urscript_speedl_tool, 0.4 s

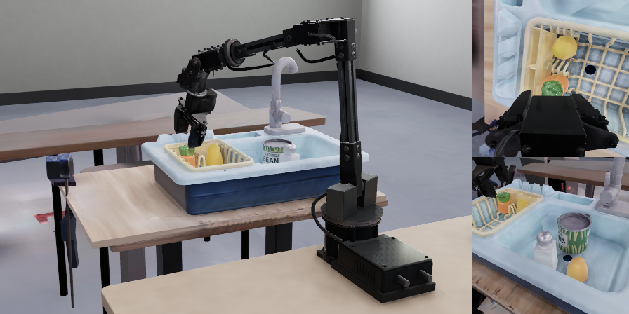R -94 326 1289, -18 94 29, 52 34 -78, 46. Camera 450, 0 28 96, 100 0 0

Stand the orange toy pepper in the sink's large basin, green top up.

speedl(in_tool([-0.001, 0.000, 0.057, -0.01, -0.02, 0.01]), a=5)
rq_move(19)
